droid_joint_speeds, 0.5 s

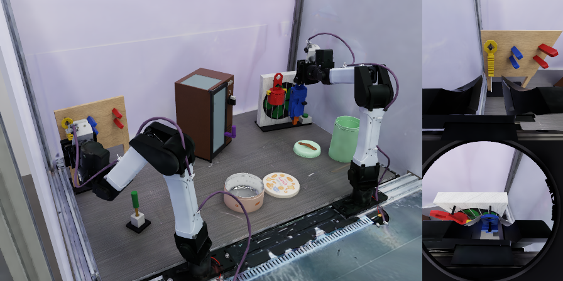R joints -16 100 79 6 -6 -1, 523 -442 244, 95 -17 -27, -18 -98 0, 38. L joints 38 98 46 65 35 -7, 434 515 234, 98 4 19, 4 -100 0, 45. Camera -624 606 853, 75 -40 -52, -47 -88 0

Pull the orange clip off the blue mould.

[-0.01, -0.04, 0.01, -0.05, -0.01, -0.01, 1.00, 0.00, -0.01, 0.00, 0.00, 0.00, 0.00, 0.47]
